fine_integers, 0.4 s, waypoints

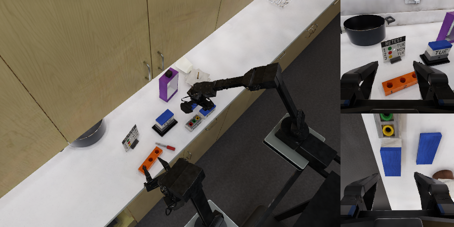R 421 -186 103, -3 -32 -95, 100 -1 -3, 63. L 347 258 199, 95 -24 -21, -25 -97 1, 65. Camera 29 487 1264, 35 -37 -86, -71 -70 1
42138,-18642,10286,20639,20497,-3772,6345,34743,25830,19939,23076,-2779,18614,6500

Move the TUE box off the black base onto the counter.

49021,-4474,14618,23592,22881,1999,6456,34747,25838,19955,23089,-2781,18610,6500
